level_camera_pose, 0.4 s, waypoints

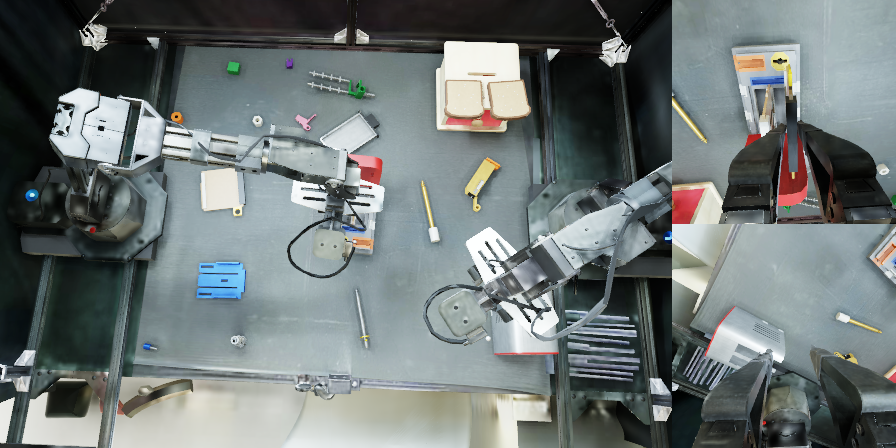R 225 774 100, -9 99 -5, -52 0 85, 31. L 2 903 275, 1 100 0, -99 1 12, 9. Camera 1035, -1 97 26, 100 1 0
R556694275491599495448500585031 L500726319501600500401501512009

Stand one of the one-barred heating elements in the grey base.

R557694274493600495447501585032 L500725320502600500401502512000
